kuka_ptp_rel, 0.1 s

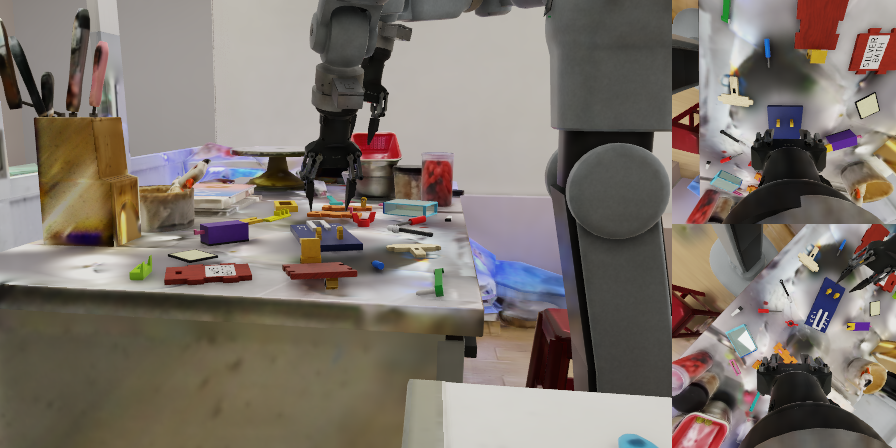R joints -148 -28 106 111 -2 -4 -73, 439 -251 178, 15 7 -99, 71 69 16, 51. L joints 134 67 -60 -103 78 -19 -4, 453 43 73, 13 -31 -94, 93 36 1, 60. Camera 256 1110 236, 17 -97 -18, -99 -17 0

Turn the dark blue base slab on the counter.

R: PTP_REL {A1 -0.25, A2 -3.15, A3 -0.43, A4 -1.23, A5 0.66, A6 -3.18, A7 0.06}
R: GRIP(50.2)
L: PTP_REL {A1 0.03, A2 0.13, A3 -0.06, A4 0.10, A5 -0.09, A6 -0.11, A7 -0.01}
L: GRIP(60.0)
